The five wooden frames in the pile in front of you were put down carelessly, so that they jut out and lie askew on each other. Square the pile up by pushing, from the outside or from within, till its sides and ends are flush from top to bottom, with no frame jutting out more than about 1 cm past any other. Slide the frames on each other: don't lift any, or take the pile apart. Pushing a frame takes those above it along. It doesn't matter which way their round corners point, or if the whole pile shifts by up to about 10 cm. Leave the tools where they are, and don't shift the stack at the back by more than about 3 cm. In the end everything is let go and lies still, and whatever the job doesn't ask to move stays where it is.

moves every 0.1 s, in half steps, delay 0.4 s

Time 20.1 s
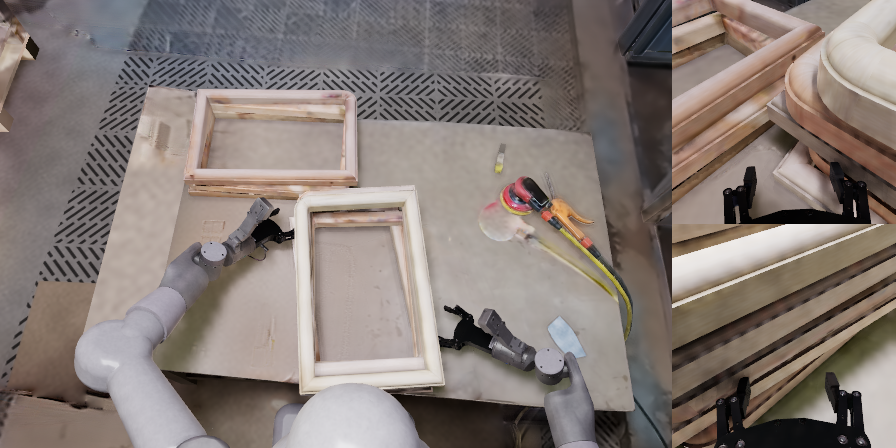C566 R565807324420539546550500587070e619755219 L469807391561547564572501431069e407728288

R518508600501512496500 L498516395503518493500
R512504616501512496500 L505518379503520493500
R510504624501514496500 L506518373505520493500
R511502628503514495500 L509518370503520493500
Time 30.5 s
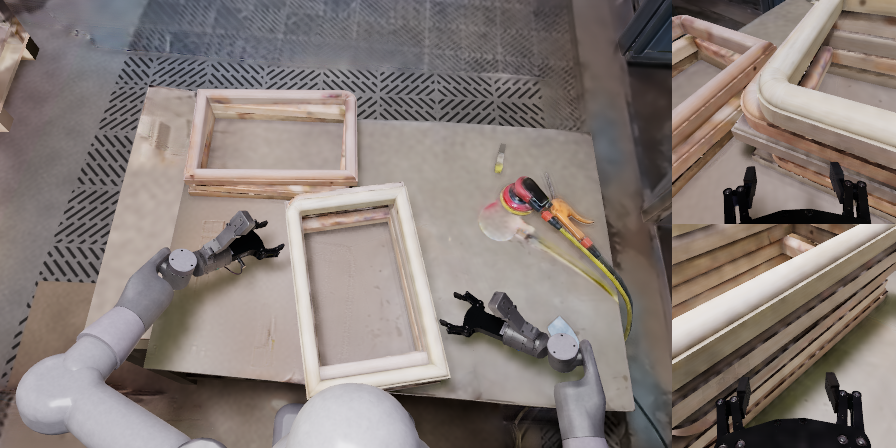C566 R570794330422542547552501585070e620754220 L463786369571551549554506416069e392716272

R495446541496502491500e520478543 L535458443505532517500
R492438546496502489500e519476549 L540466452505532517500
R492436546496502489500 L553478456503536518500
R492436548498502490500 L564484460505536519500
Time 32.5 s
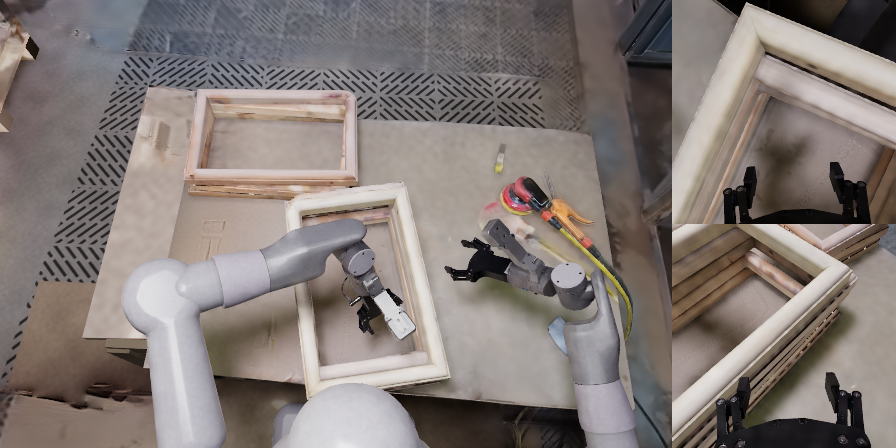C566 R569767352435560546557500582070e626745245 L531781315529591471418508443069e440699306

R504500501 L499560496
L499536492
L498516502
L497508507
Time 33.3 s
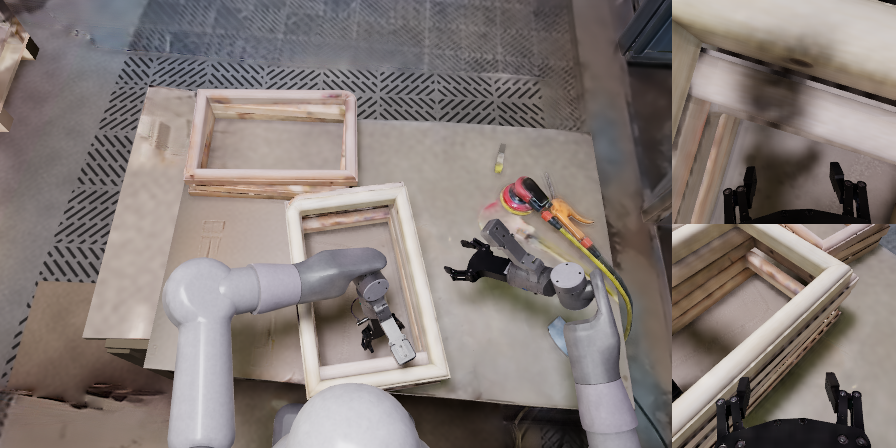C566 R569767352434560546557500582070e626744245 L532804310522593469413504451069e451708308

L498502511
L499502506
hold
hold
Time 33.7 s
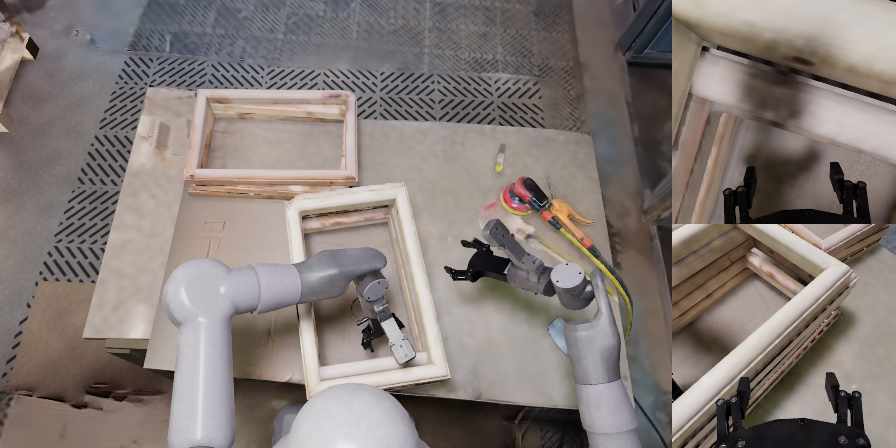C566 R569767352434560546557500582070e626744245 L532805310522593469413504450069e451708308

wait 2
L501500496
L502500489
L505502481
L506502477
L506500477
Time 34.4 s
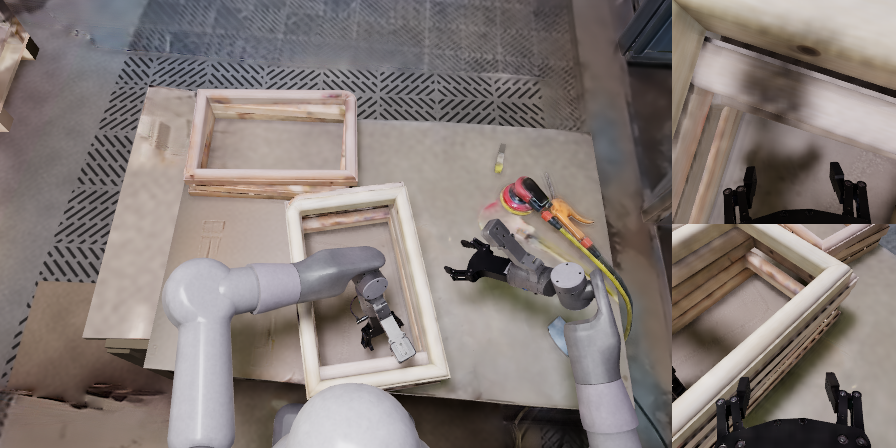C566 R569767352434560546557500582070e626744245 L532805311522593470414505449069e450708308

L504498479
L505498481
L504496477e494512499
L508496464e494516499
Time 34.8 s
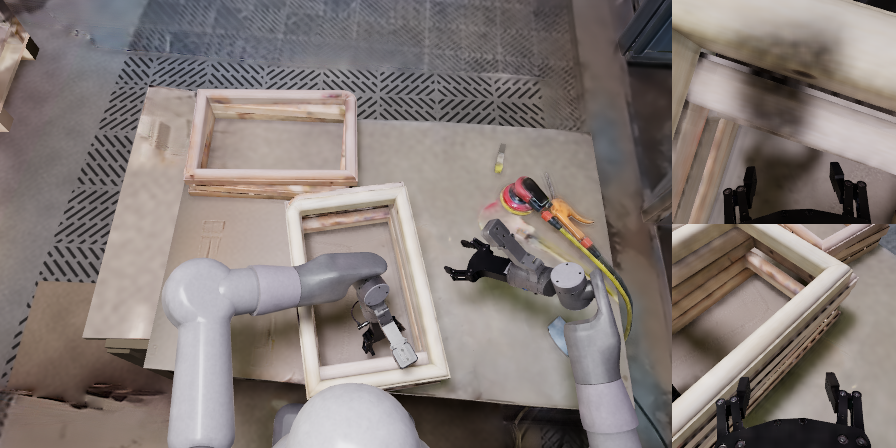C566 R569767352434560546557500582070e626744245 L533805307522593470414504449069e450708308

L510498452494504499500
L512498439494506499500
L513498437494504499500
L510498443494506499500
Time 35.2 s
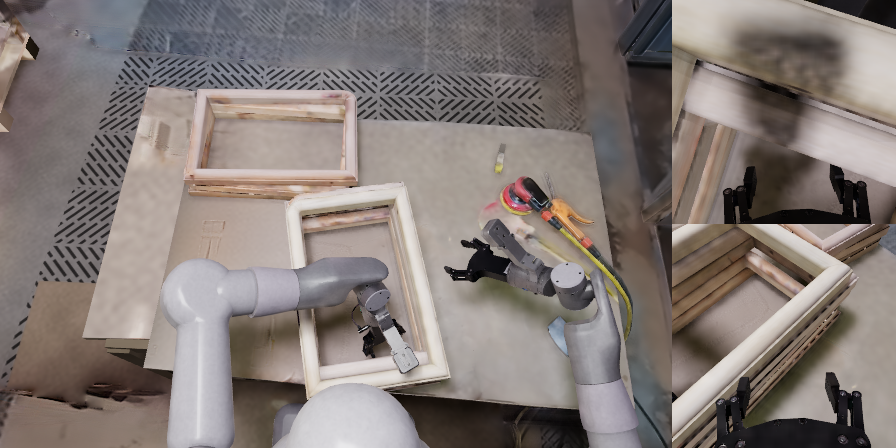C566 R569767352434560546557500582070e626744245 L533805307522594473415505448070e449709308

L510498454494506499500
L508498464494504499500e498514500
L505498471494504499500e498514500
L505498471493504497500
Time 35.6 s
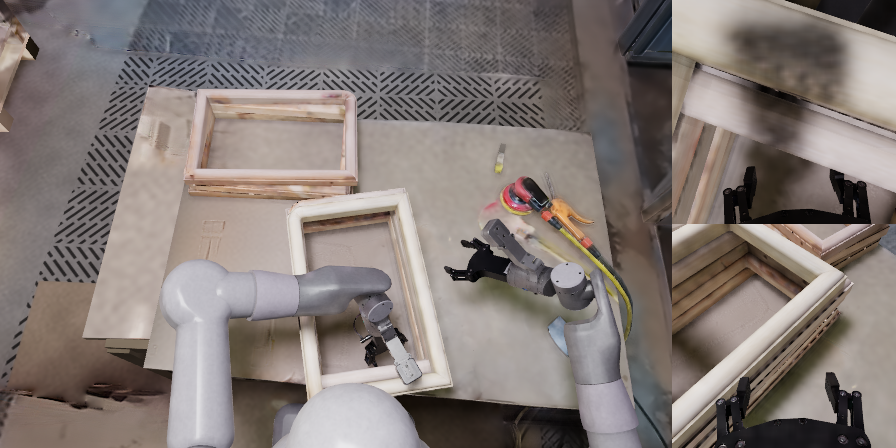C566 R569767352434560546557500582070e626744245 L534805300522594473414505448069e449710308

L503496473496504499500
L503496473496504499500
L503498473494504499500
L503498473494504499500
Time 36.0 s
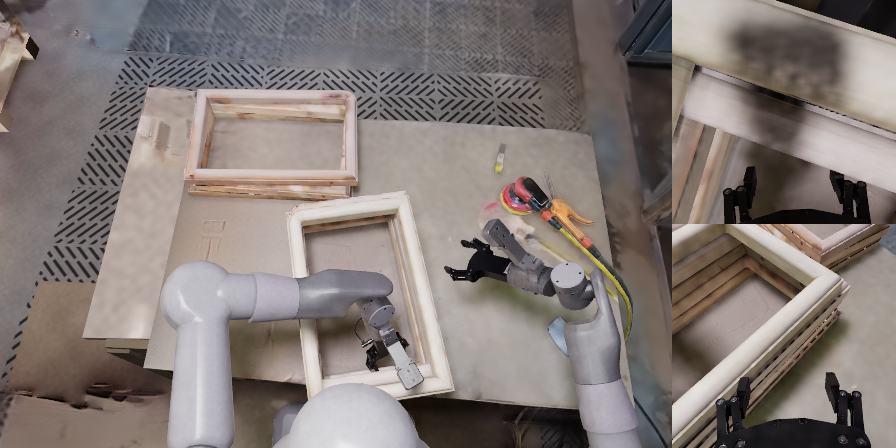C566 R569767352434560546557500582070e626744245 L534805299522593472415505448070e449711308

L503498473494504499500
L503498473494504499500
L503498473494504499500
L503498473494504499500
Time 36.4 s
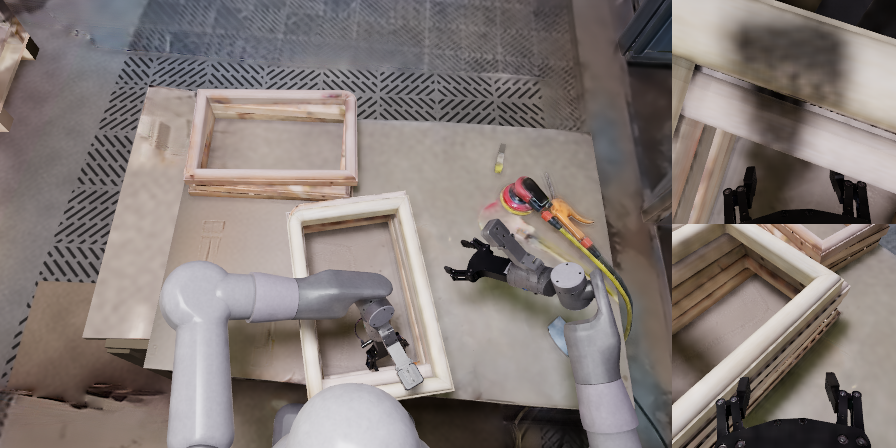C566 R569767352434560546557500582070e626744245 L534805299522594473415505448070e448711308

L503498473494504499500
L503498473494504499500
L505498471494504499500
L505498469494504499500
L505498469494504499500
L505498469494506499500
L505498469494506499500
L505498469494506499500
L505498469494506499500
L505498469494506499500
L505498469494506499500
L505498469494506499500
L505498469494506499500
L505498469494506499500
L505498469494506499500
L505498469494506499500
L505498469494506499500
L505498469494506499500
L505498469494506499500
L506498466494506499500
L506498462494506499500
L506498462494504499500
L504498467494504499500
L505498473494504499500
L503498473494504499500
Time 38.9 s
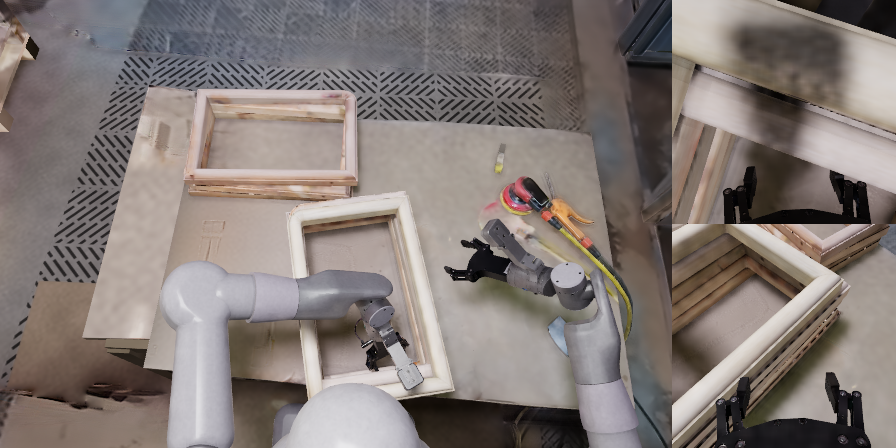C566 R569767352434560546557500582070e626744245 L535805299522594473415505448070e448711308

L503498473494504499500
L503498473494504499500
L503498473494504499500
L503498473494504499500
L503498473494504499500
L503498473494504499500
L503498473494504499500
L503498473494504499500
L503498473494504499500
L503498473494504499500
L503498473494504499500
R490500502500502498500 L501496486494504499500
R480500503 L499496496494504499500
R448500507498506498500 L499480514495496497500
R427502511495510497500 L497466531497488494500
R395498513495510497500 L499434527499476492500
